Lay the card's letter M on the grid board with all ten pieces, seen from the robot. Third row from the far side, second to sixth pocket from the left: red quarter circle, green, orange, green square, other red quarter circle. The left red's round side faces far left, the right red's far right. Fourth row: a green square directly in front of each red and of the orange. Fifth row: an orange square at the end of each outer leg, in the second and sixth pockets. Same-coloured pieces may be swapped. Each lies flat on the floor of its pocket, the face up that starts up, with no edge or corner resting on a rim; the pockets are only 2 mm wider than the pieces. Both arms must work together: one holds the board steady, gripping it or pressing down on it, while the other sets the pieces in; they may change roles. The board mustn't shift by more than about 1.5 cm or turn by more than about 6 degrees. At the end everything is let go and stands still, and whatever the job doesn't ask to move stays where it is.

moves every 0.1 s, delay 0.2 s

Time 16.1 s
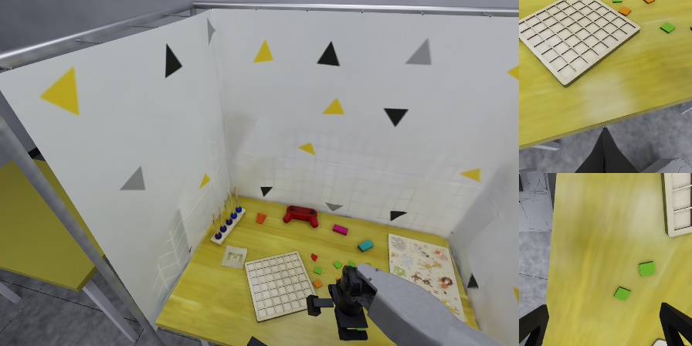C540 R554694323500600499500501600089e627635244 L500699304538562569587500451000e445646165 E500540

B519493508
B519493507
B519493507
B519493507
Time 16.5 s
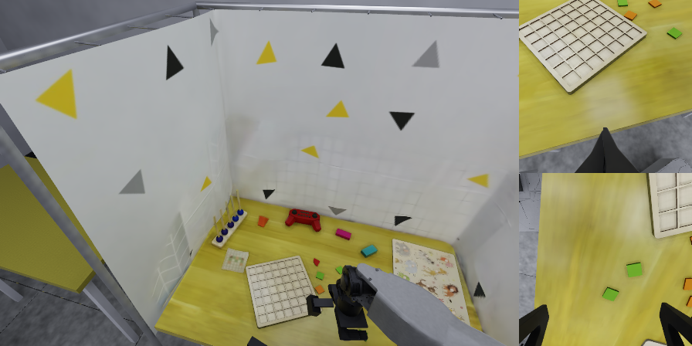C540 R554693323500600499501501600089e627634243 L499698304538562568587500451000e444645165 E500540

B519494507
B518494508
B518493508
B518493507
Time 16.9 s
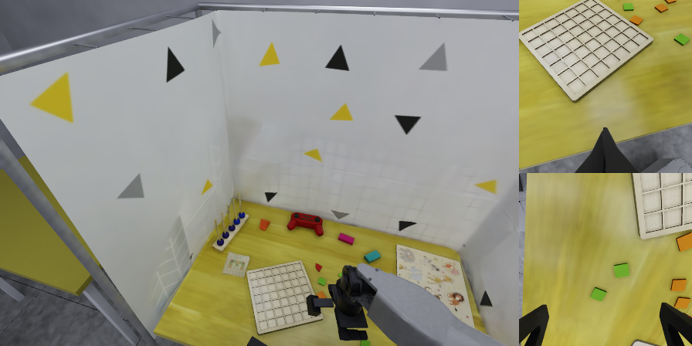C540 R553692322500600499500501600089e626633243 L498698303538562568587500451000e443644164 E500540

B519493507
B519493507
B519493507
B519493507
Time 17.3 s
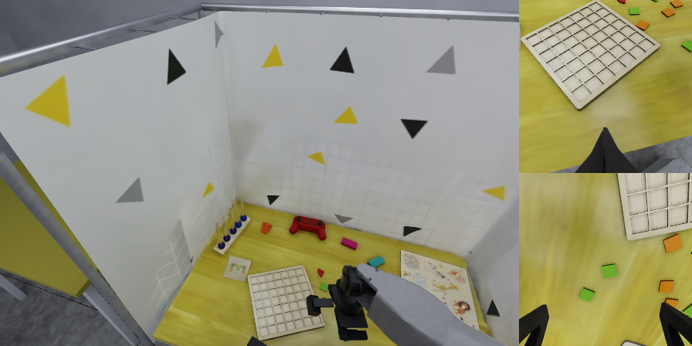C540 R554696325500600499500501600089e628637246 L500701306538562569587500451000e445648167 E500540

B519493508
B518493508
B518493508
B518493507
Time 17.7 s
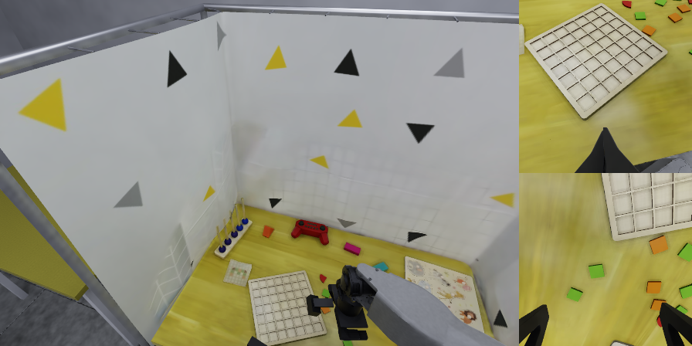C540 R552694323500600499500501600089e626635244 L498699303538562569588500452000e444645164 E500540

B519493507
B519493507
B519493507
B514495505
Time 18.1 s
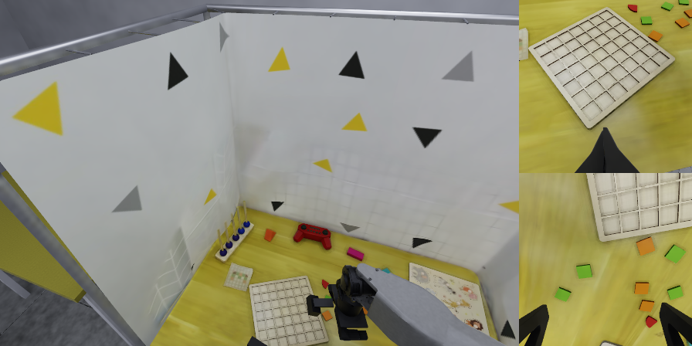C539 R555692325500600499500501600089e628633246 L500697306538562569587500451000e445643167 E500540

B509497503
B505498501
hold
hold
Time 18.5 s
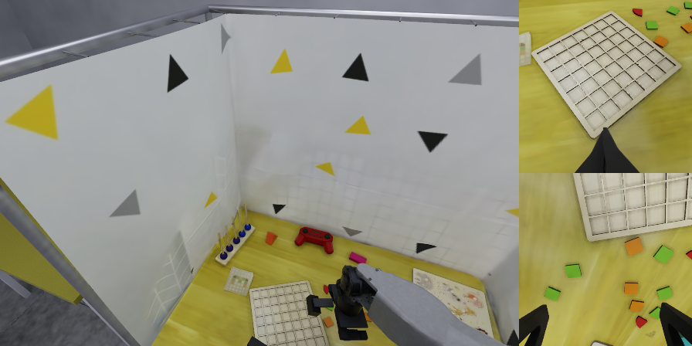C540 R552692323500600499500501600089e625633243 L497698303538562569588500452000e443644164 E500540

hold
E414622
E414622
E449578
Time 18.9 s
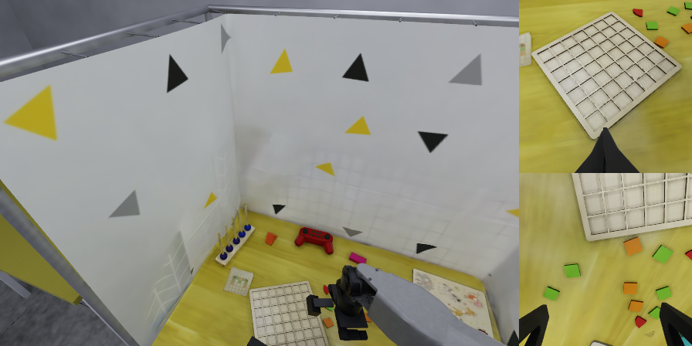C540 R557696320500600499500501600089e630637241 L502701301538562569587500451000e448647162 E496546

R500498500 E493518
hold
hold
R501498503 L502506503501500500500
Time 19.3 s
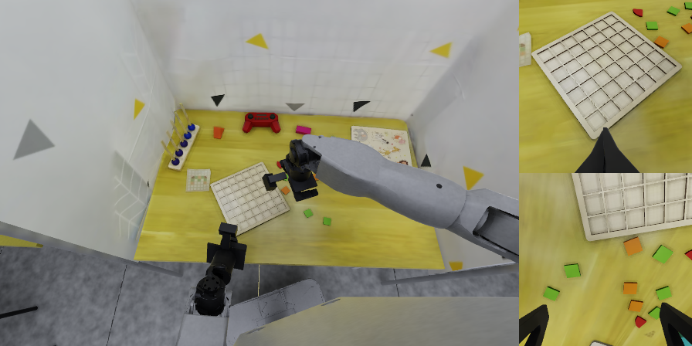C564 R527685329500600499470501595089e620626276 L480690294516562577598500480000e470636146 E483564

R501498506 L503514506502500500500
R501499511 L505525510503500500500
R501498514 L505531513503500500500
R500497511 L505523511503500499500
R500496510 L503518510503499499500
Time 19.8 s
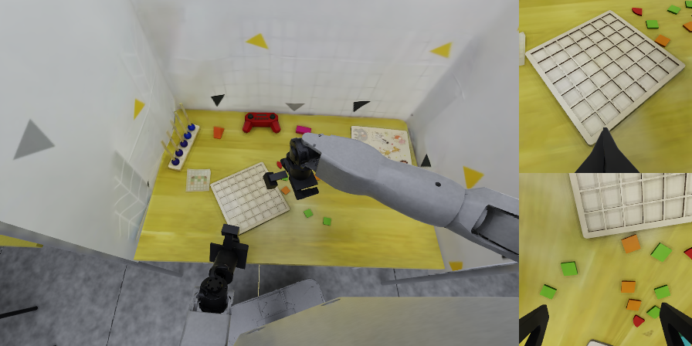C564 R528685332501600499470501595089e620625277 L482698297517559579598500479000e471637148 E483564

R499497508 L503518509
R499497508 L503516509502500500500
R499497508 L503513508
R500497506 L502509507502500500500
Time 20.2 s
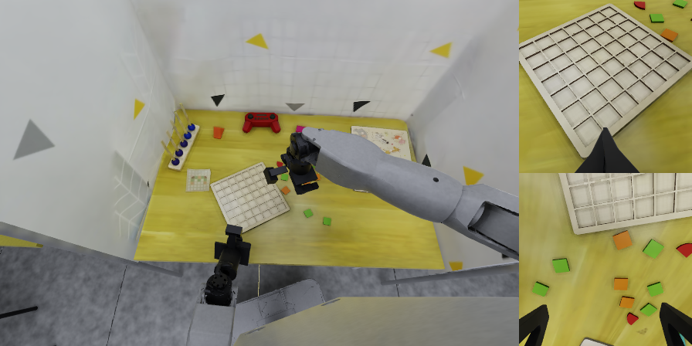C564 R528685335501600499470501595089e619625278 L483706300517556581598500479000e472639153 E483564

R500497505 L502507506
R500497504 L503506504
R500498504 L502505504501499500500
R499498504 L502505504
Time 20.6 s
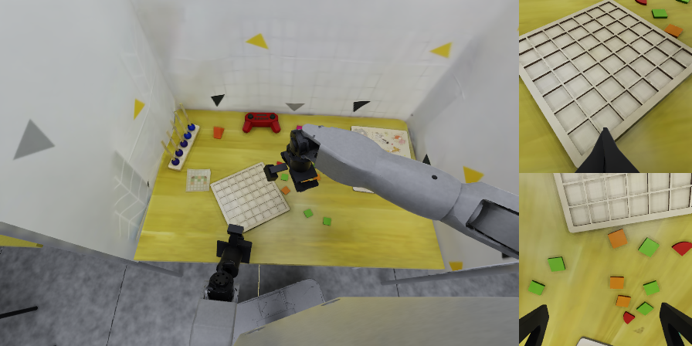C564 R528685337501600499470501595089e618625279 L484710302517555582598500479000e473641156 E483564

R499497504 L502506504501500500500
R499497503 L502504504
R499497503 L501501503
R499497502 L501499502
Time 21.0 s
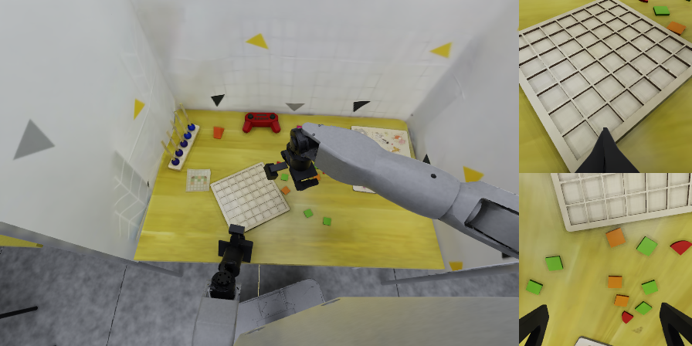C564 R528685338501600499470501595089e618625279 L484713303517554583598500480000e473641157 E483564

R499497501 L502498501
R499497501 L502498501
R499498500 L502498501
R500498501 L501498501
R500498500 L501498501
R500498500
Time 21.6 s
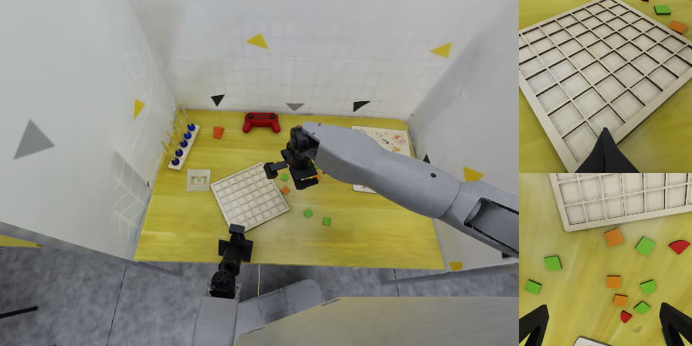C564 R528685338501600499470501595089e618625279 L484713303517554583598501480000e473642158 E483564

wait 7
L499503500
L498507500
L497507500
L498505500
L499504499
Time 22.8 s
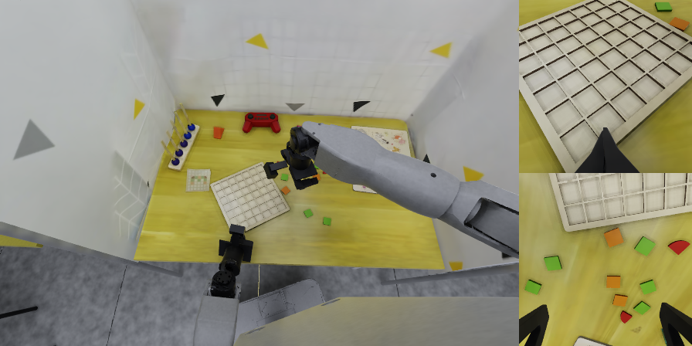C564 R528685338501600499470501595089e618625279 L484715303517554583598501479000e474642159 E483564

L499505498
L498506496
L498506495
L499506495
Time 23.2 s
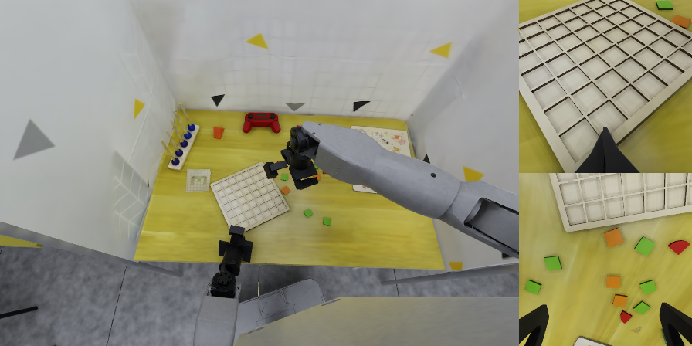C564 R528685338501600499470501595089e618625279 L484716304517552584598501479000e473642159 E483564

L499506495
L499505496
L499505496
L499505496
L499505496
L499504497
L499504497
L499504497
L499504496
L499504496
L499504497
L499504497
L499504497
R504506500500499500468 L499504497
R508513500500500500468 L499504497
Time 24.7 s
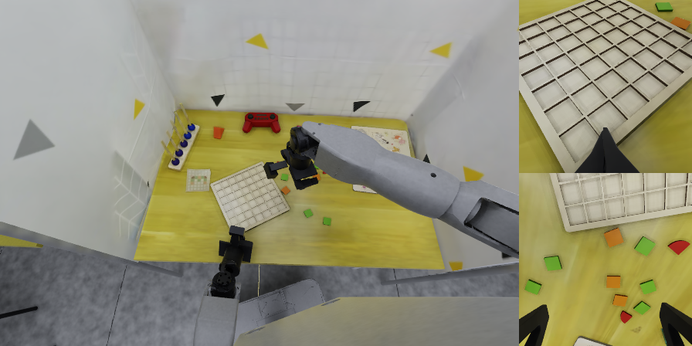C564 R528685338501600499470501595089e618625279 L484716304517551584598501479000e473642159 E483564

R514524499500501500482 L499504496
R518532497 L500504496
R514526495 L499504497
R514525496 L499504497
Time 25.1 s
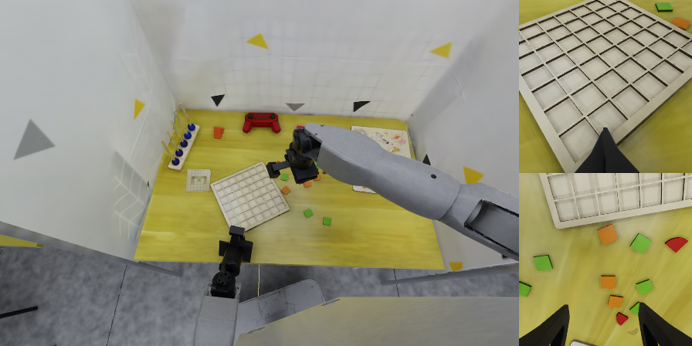C564 R531692340500600501470499595057e618626277 L484716304517551584598501479000e473642159 E483564

R514527500 L499504497
R517530503 L499504497
R512521500 L499504497
R508519499 L499504496
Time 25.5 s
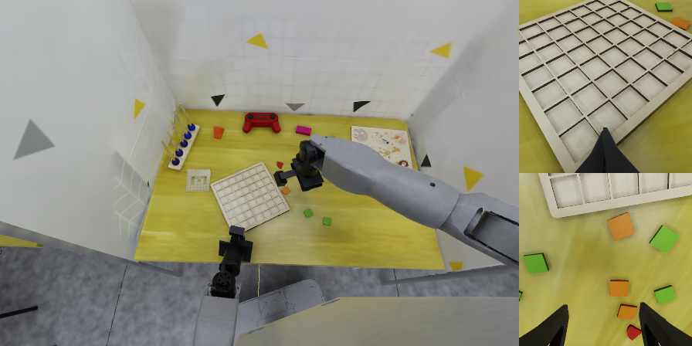C564 R537702341500600501470499595057e619628273 L484716304517551584598501479000e473642159 E483564

R506518502 L499504496
R506518504 L499504497
R507514503 L499504497
R504508501 L499504497
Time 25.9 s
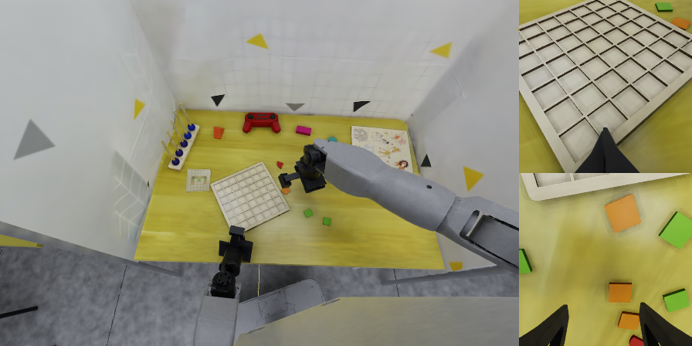C564 R541710342501600500470500595057e619629272 L484716304517551584598501479000e473642159 E483564

R502505503 L499504497
R501504505 L499504497
R501503506 L499504496
R501503506 L499504496
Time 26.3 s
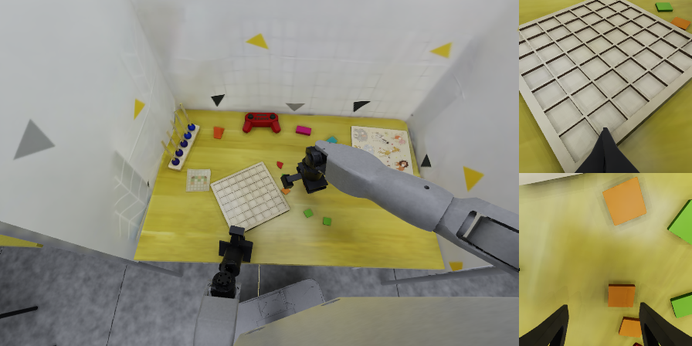C564 R543714343501600500470501595057e618629271 L484716304517551584598501479000e473642159 E483564

R500501504 L499504497
R500501505 L499504497
R500501507 L499504497
R500501506 L499504497
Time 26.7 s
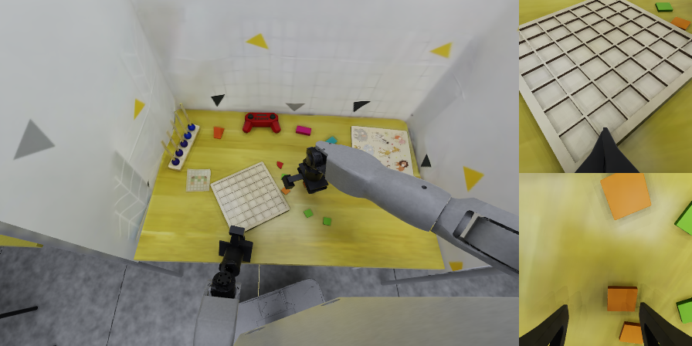C564 R543716343501600499470501595057e617630271 L484716304517551584598501479000e473642159 E483564

R500499503 L499504497
R499498502 L499504496
R499498501 L499504496
R499498501 L499504497
